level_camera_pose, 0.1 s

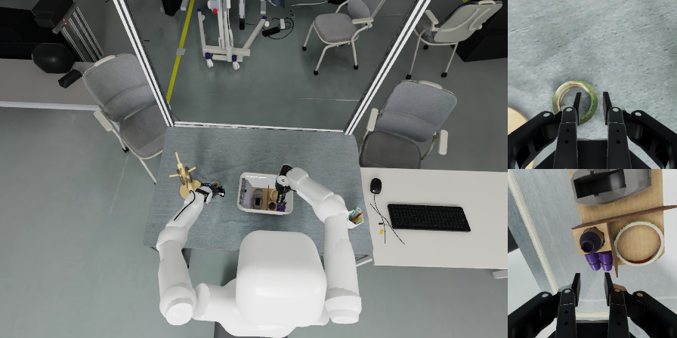R 160 1165 461, 2 98 -22, 31 20 93, 33. L -161 1257 576, 23 79 57, 93 0 -38, 29. Camera 1291, 2 88 48, 100 -2 0
R540791365502598478531520593033 L460814394523579557593500462029

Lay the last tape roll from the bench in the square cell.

R542785366503598481532517593033 L460817394524579556592500462030
